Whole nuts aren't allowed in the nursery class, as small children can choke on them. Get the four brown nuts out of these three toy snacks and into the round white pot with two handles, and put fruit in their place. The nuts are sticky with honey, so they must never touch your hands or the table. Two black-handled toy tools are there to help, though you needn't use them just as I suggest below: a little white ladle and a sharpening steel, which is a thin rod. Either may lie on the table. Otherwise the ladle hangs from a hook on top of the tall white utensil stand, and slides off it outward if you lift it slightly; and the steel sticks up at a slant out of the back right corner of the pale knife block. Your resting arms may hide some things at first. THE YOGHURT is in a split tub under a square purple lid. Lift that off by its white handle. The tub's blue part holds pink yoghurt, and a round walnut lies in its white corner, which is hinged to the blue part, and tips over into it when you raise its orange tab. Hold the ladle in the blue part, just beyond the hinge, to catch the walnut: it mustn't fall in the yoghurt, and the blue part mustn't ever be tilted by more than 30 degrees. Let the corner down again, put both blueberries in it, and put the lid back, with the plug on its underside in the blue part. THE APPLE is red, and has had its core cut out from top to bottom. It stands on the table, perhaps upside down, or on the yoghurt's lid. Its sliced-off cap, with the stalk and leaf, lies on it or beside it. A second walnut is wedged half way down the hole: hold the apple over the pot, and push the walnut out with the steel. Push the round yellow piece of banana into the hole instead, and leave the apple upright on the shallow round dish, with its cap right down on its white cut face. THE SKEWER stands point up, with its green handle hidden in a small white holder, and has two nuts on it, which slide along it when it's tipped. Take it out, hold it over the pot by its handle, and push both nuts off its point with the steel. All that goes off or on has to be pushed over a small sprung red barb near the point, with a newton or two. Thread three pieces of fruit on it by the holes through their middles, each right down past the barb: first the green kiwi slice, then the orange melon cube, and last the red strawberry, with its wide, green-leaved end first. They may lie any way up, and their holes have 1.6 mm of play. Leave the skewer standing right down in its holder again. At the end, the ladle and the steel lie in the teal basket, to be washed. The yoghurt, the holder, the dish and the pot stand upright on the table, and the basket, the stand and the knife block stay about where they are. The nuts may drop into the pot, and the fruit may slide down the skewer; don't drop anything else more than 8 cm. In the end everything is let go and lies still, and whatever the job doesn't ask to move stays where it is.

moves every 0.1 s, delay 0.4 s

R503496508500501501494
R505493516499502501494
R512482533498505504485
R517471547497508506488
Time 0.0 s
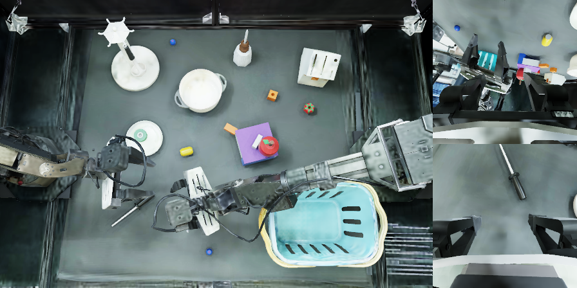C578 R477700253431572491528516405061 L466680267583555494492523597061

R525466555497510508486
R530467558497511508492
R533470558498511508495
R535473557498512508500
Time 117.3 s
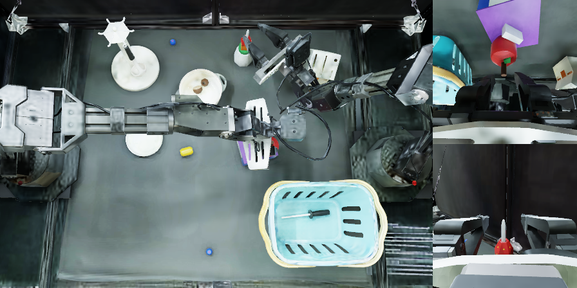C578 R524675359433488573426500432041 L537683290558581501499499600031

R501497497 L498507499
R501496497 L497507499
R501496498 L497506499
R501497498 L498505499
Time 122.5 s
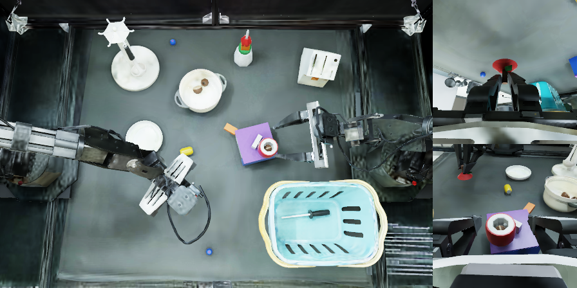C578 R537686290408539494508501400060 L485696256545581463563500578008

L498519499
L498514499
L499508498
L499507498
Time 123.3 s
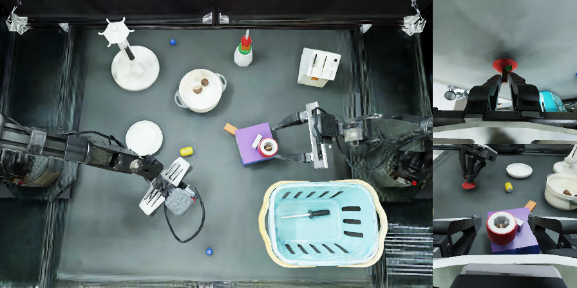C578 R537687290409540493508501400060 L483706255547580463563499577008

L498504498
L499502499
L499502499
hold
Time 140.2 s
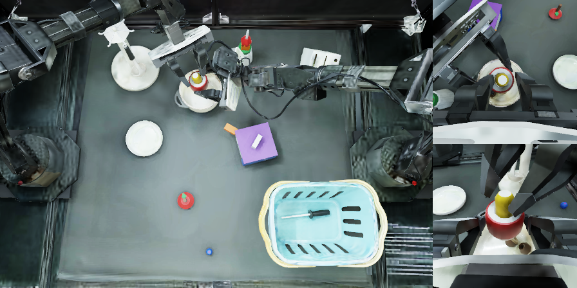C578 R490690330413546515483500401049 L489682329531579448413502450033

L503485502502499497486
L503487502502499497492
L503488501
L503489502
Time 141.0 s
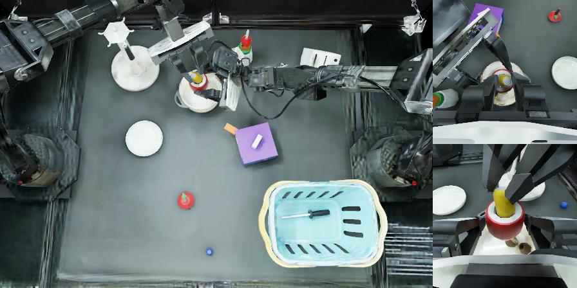C578 R490690330413546515483500401049 L489678329533579448413503450019

L501507500
L501511500
L501514499
L500517499
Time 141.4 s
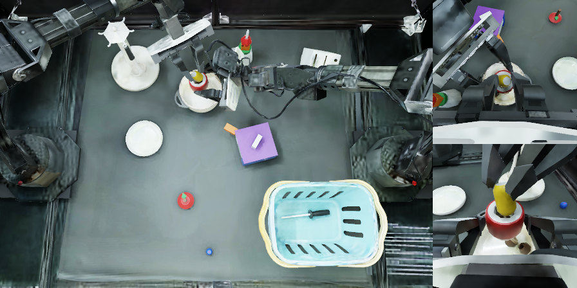C578 R490690330413546515483500401049 L490677330534579449414504450019

L499520498
L499521497
L499523497499501503490
R499499498 L499525497498501503490
R499499498 L499526497498501503490
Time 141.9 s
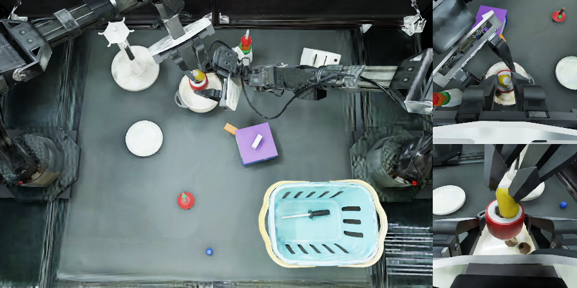C578 R490690331413547515483500401049 L491677330536579450414507449019

R498499498 L498526496498501504490
R498498498 L498526496498501504490
R498498498 L498525496498501504490
R498497498 L498524496498501504490
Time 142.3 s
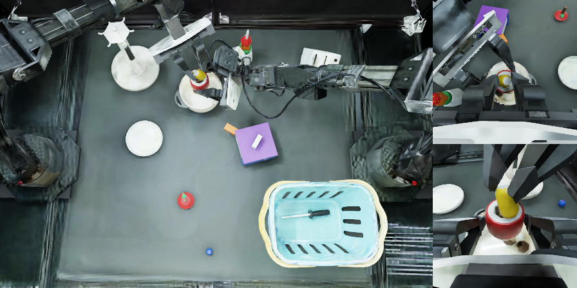C578 R490690331413547515482500402049 L491678331537579451414508449019

R498497498 L498524496498501504490
R498497498 L497524496498501505490
R498496498 L498524496498501505490
R498497498 L498524496498501504490
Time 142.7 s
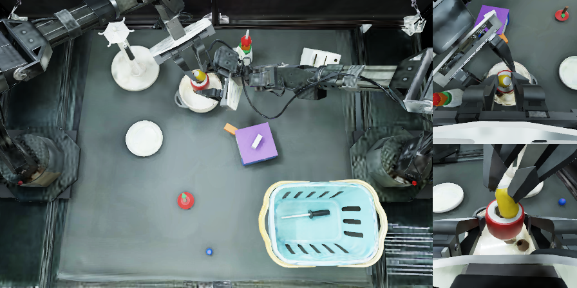C578 R491691331413547515482499402049 L491678331537578450414509449018

R498497498 L498524496498501504490
R498497498 L497524496498501505490
R498497498 L497524496498501505490
R498496498 L497524497498501505490
R498497498 L497524497498501505490
R498497498 L497524497498501505490
R498497498 L497524497498501505490
R498498498 L497524496498501504514
R498497498 L497524496498501505506
R499498499 L497519497498501505512
R503505501 L497507498499501503507
R505508503 L497494499499500502506
R505508505500502497490 L497486500
R506507506 L498483501
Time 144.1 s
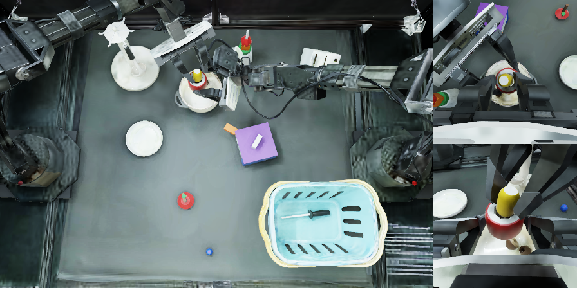C578 R489688330412545514484499401049 L491681330536579450414507450028

R505507505 L499482501
R504505504 L499486501
R504505503 L499490500
R503505502 L500493500501500499484
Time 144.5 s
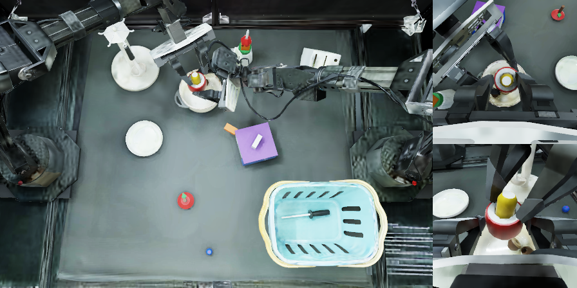C578 R489688329412545514484500401049 L490681330533579449414503450034

R502505501 L499494501501500499484
R501503500 L500495501501500499480
R501503500 L500495501500500499489
R501503500 L500500500500500499488
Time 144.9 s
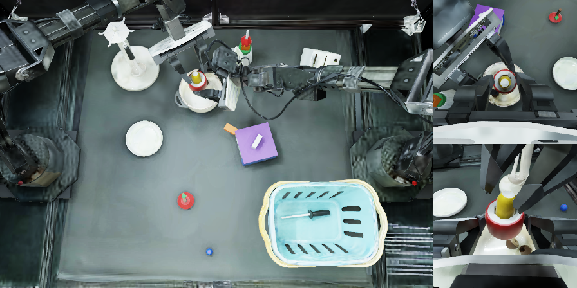C578 R489689330412546515483500401049 L490678329533579448413503450031

L501503500500500499494
L500508501
L500513500
L500516499
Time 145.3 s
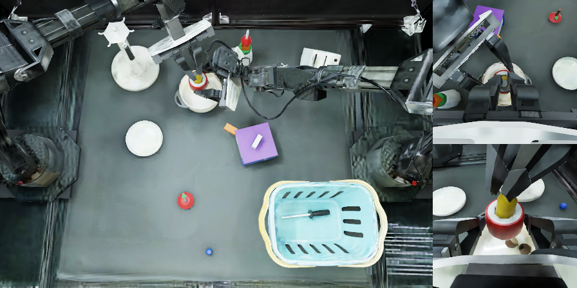C578 R490689330413546515483500401049 L490677329533579449413504450004

L499516499
L499517498
L498518499
L499521498
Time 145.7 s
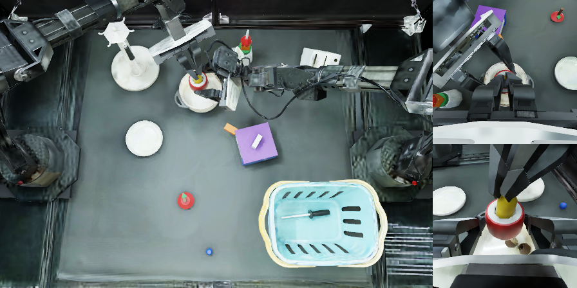C578 R490689331413546515483500401049 L491678330534579449414506450000

L499520499
L498520499499500503500
R499498498 L497519499499500503500
R499499498 L497517500
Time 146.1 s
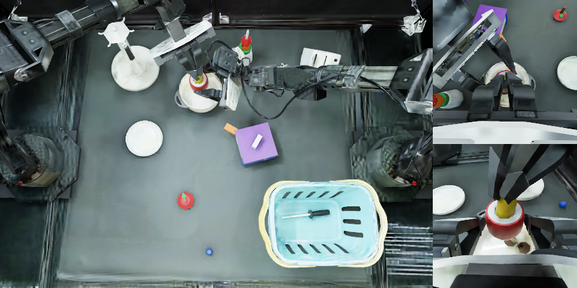C578 R490690331413547515483500402049 L491679330536579450414507450000

R499499498 L497516500
R499499498 L497515500498501503500
R499499497 L497514500
R499498498 L497513500
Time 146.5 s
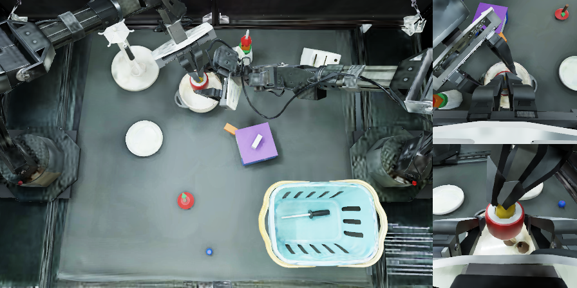C578 R490690331413547516482500402049 L492681330536579450414507450000

L497509500
L498505500
L499503500
R500499502
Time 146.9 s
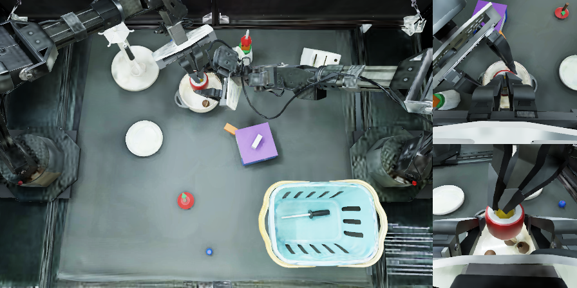C578 R490690331413547515482500402049 L491683330534579449414505450000

R500499502
hold
hold
hold
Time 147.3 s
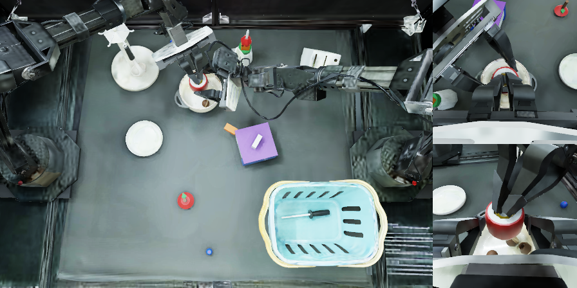C578 R490690330413547515483500401049 L491685330533579449413504450000

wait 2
L500497500
L500495499
L500488499
L499481501
L500471501
L499461503502499498500
R500496501 L497453498503500497514
R500492501 L494450493503501497506
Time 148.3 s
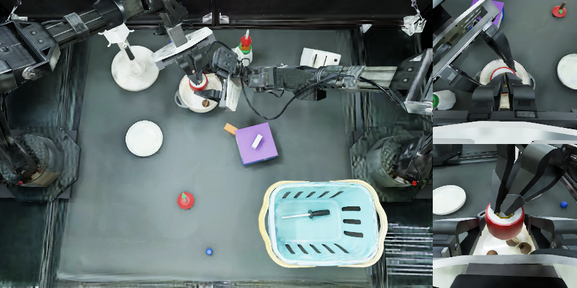C578 R490690330413547515483500401049 L490685329532579448413503451000

R500486500 L488447485504501498509
R500481501 L484445478504502499505
R499483502 L477445468505503500520
R498488502 L473449461504505501516
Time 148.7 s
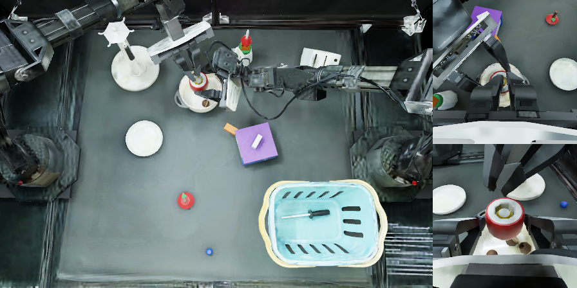C578 R490690330413547515483500401049 L489676328531579447413501451006

R494493500501500502490 L475463452508509502516
R490494499 L477479447510512504508
R476495493502500504490 L481498440515518505500
R464498486502500505490 L482510437518522505500
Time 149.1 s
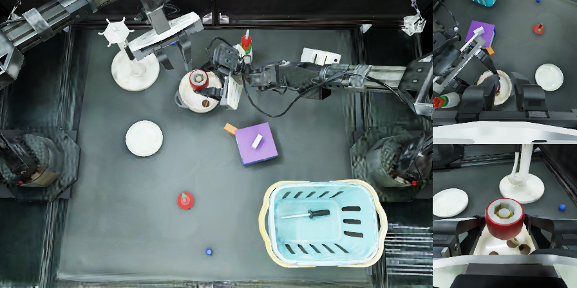C578 R490686330413547514483499401049 L484661323531580449412503452018

R451505473501500505490 L480516439521526504500
R444508466500500505490 L477518442523528502500
R443515459498501504490 L473517450524529500500
R445519455497502503490 L472516454524531498500
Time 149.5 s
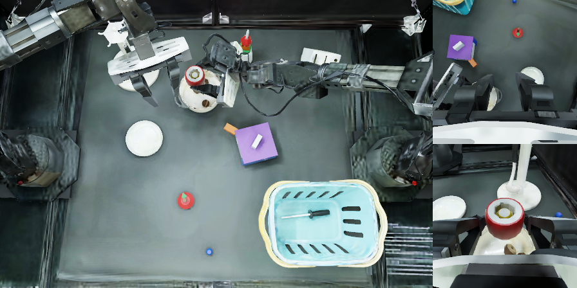C578 R486683331411543517482502402049 L475654303517588456405503468034

R452521454496501501490 L472514462523531496500
R459523453496501500490 L473512466522531495500
R469522459497501499490 L474510472522531493500
R476519464497500499490 L476510475521532492500
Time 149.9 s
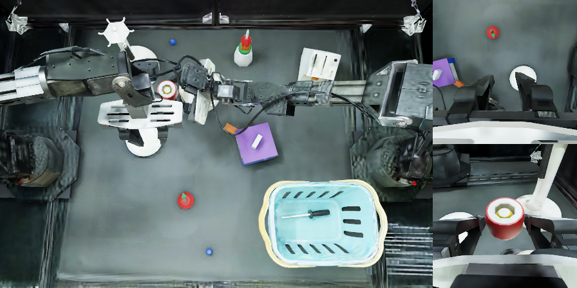C578 R468686320409538518482504402049 L467661283502597478400503503034

R483514471496500499490 L487515478518528492500
R487512476497499499490 L498520480515524492500
R491508483 L514532481511517494500
R493505486 L525541481508512495500
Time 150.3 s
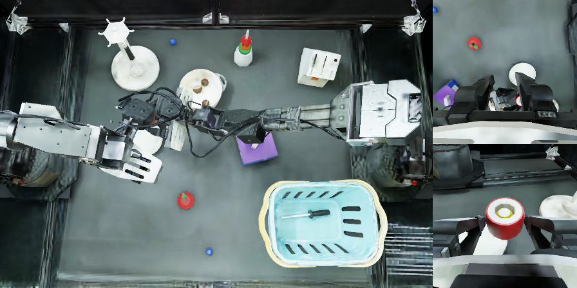C578 R456693306410538519481503402049 L457665270504600502409502541034

R495504490 L529550481505508498500
R496501491 L528553480503507498500
R497499493 L521543484502505499500
R497500492 L514531488502504499500
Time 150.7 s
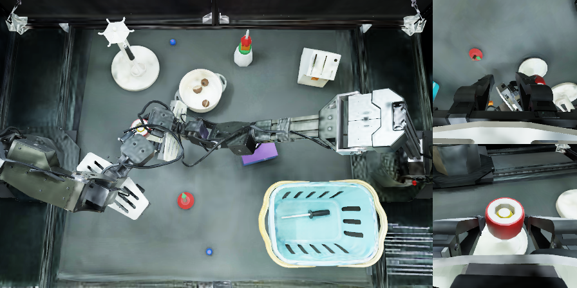C578 R453697301410540518480500402049 L458673263514598516423501564034

R497500493 L507517494
R497500492 L504508497
R498499494 L502503499
R499500496 L501502499
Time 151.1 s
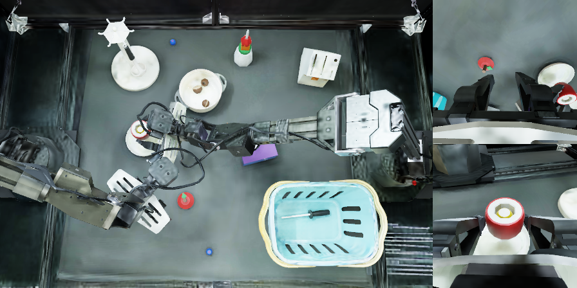C578 R452698300410540518480500402049 L466689257517597517428500569034

L501502499
L501501499
hold
hold
